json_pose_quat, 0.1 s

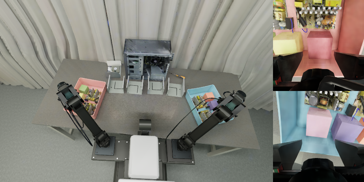R 285 -617 113, 10 -20 -97, 90 44 0, 72. L 309 567 91, 3 13 -99, -98 17 0, 71. Camera -188 37 1146, 51 2 -86, 4 -100 0
{"right": {"position": [0.285, -0.617, 0.113], "rotation": [0.096, 0.524, 0.844, -0.059], "gripper": 0.072}, "left": {"position": [0.309, 0.567, 0.091], "rotation": [0.051, -0.641, 0.764, 0.040], "gripper": 0.071}}

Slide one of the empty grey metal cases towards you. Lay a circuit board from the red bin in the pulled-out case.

{"right": {"position": [0.296, -0.576, 0.136], "rotation": [0.094, 0.514, 0.851, -0.054], "gripper": 0.034}, "left": {"position": [0.329, 0.547, 0.107], "rotation": [0.061, -0.560, 0.826, 0.036], "gripper": 0.038}}
